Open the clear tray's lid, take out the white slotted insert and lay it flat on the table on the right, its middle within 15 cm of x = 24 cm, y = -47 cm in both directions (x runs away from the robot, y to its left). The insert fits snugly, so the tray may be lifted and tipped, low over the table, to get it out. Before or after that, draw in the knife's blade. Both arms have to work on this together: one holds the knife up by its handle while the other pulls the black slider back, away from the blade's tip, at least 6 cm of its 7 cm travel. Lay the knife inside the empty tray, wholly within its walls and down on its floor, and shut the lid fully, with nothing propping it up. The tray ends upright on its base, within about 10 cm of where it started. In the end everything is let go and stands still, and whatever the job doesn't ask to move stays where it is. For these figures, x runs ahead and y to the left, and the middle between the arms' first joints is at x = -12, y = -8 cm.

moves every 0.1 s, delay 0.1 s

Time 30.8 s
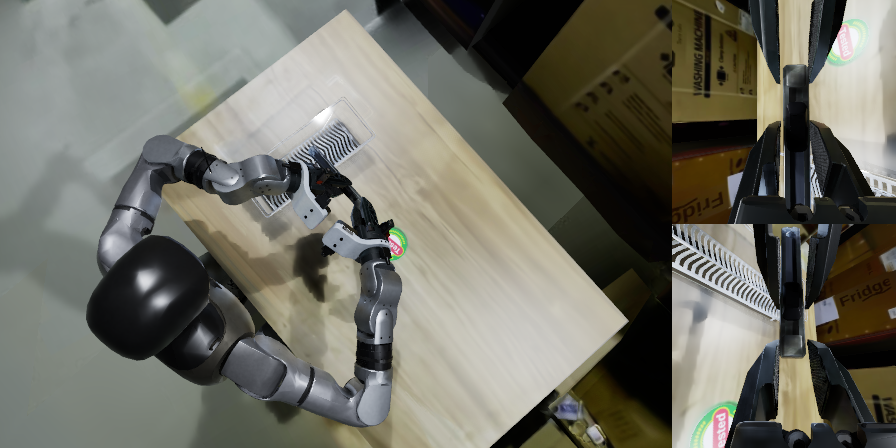C581 R512722298484543589553428544021e513707212 L507722305580560502446572456021e428703314

R499500500500500500514
R500500500500500500512
R502501500 L500499498
R502501500 L500499498
R503501500 L500499498
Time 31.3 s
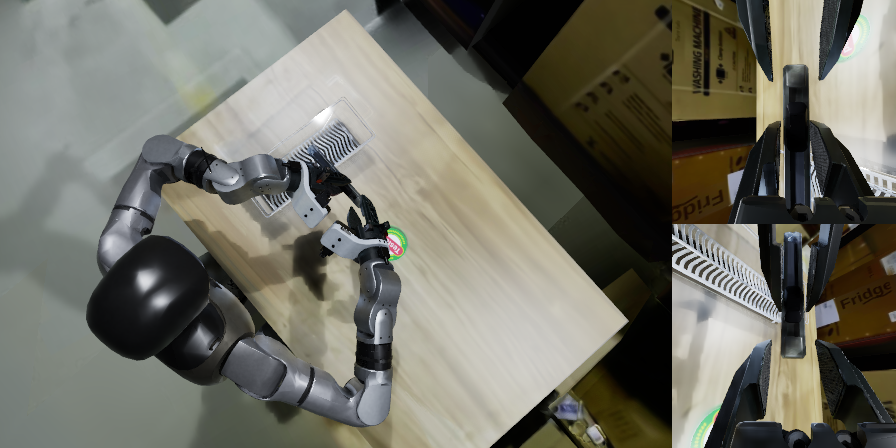C581 R511721298483543589552428545034e513707212 L507723306579561503446572456021e427703314

R503501500 L501499498
R503501500
R503501500
R503501500 L490492506495497497490
R503501500 L479486514490494495490
R502501500 L475483515488494494490
R496505500499501505500 L475480513488495493490
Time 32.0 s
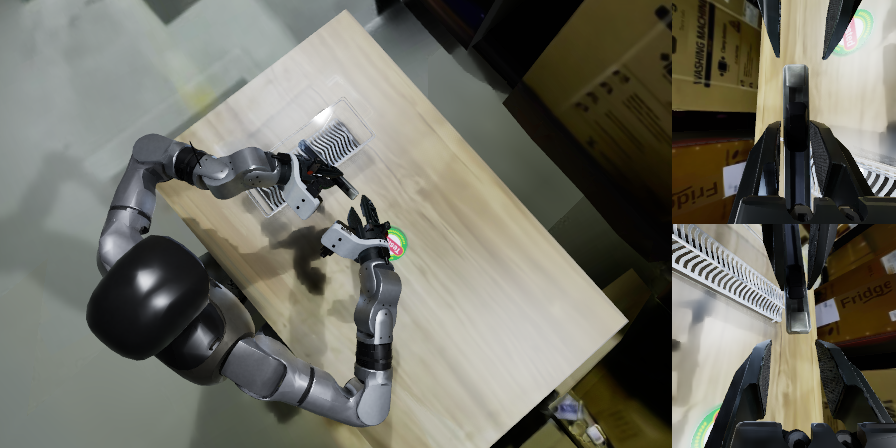C581 R511722298483543589552428545034e513708212 L502721310581559504451571449021e422704315

R491509499497502510500 L474479513487494492490
R487512498496501512500 L476480512488495492490
R486514498495501514500 L476479512488495492490
R485514498495501515500 L474478514488494492490
R485514497496502514500 L475480514489494493490
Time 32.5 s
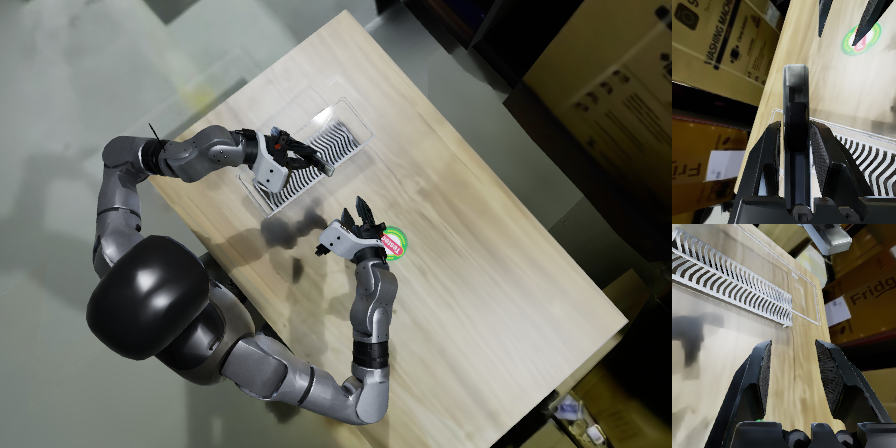C581 R507725298479543588562437546034e512710212 L491714318586552505465565432021e410705314

R485514497495502514500 L477477514490494492490
R484514497495501514500 L477476517490493492490e484504494
R485513498495501514500 L478477518490493492490e486504494
R485513498496501513500 L481474522492491492490
R484514497496501514500 L483472523494489493490
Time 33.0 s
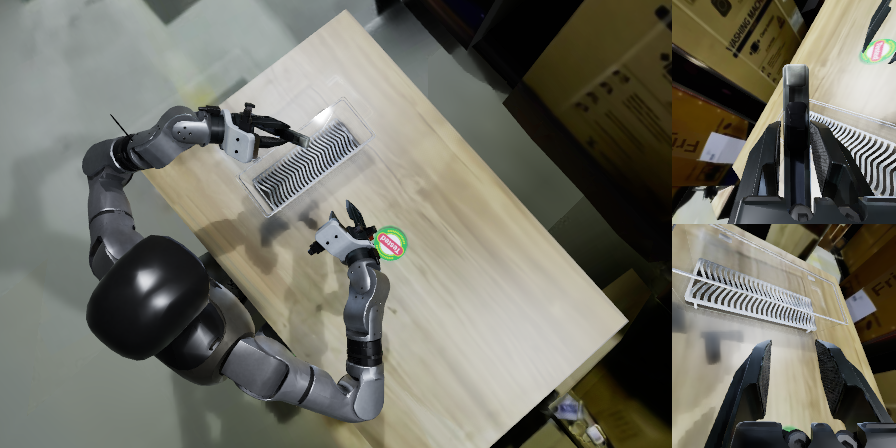C581 R502730298473544586574453547034e510713213 L480704327590543509481558421021e401705312

R484514497495501514500 L484472524494488494490
R484513497495501514500 L489471525497487495490
R483514497495501514500 L494470526499486496490
R483514497496500514500 L497473525501487497490
R483514497495500514500 L500477526502486499490
